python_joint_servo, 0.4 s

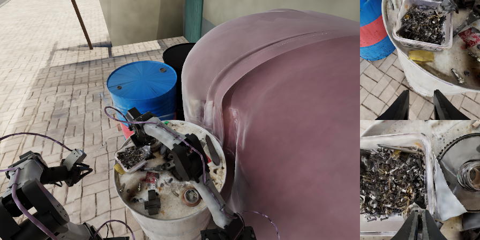R joints 40 136 127 -59 -1 7, 418 106 113, 26 24 -93, 56 -83 -6, 4. L joints 41 83 57 -61 48 81, 267 316 162, 51 -54 -67, -69 -72 6, 23. Camera -128 -63 834, 70 -4 -72, -7 -100 -2
right.servo_j([0.700, 2.379, 2.210, -1.035, -0.014, 0.122])
right.gripper.move(0.004)
left.servo_j([0.710, 1.455, 1.000, -1.065, 0.832, 1.420])
left.gripper.move(0.023)

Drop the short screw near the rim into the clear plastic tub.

right.servo_j([0.792, 2.477, 2.335, -1.030, 0.011, 0.147])
right.gripper.move(0.000)
left.gripper.move(0.022)
